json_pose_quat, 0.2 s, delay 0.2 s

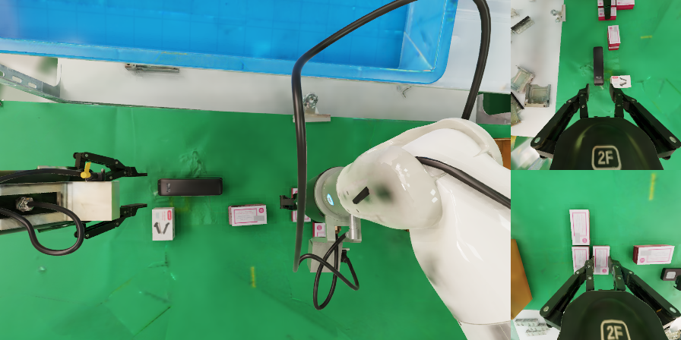R 386 -161 18, -18 0 -98, 2 100 0, 30. L 430 132 95, -1 -53 -85, -100 1 0, 46. Camera 467 -11 679, -1 -9 -100, -2 -100 9
{"right": {"position": [0.386, -0.161, 0.018], "rotation": [0.091, -0.009, -0.996, 0.000], "gripper": 0.030}, "left": {"position": [0.430, 0.132, 0.095], "rotation": [0.196, 0.676, -0.684, 0.193], "gripper": 0.046}}

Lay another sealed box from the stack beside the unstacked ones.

{"right": {"position": [0.387, -0.160, 0.017], "rotation": [0.087, -0.006, -0.996, 0.001], "gripper": 0.043}, "left": {"gripper": 0.047}}
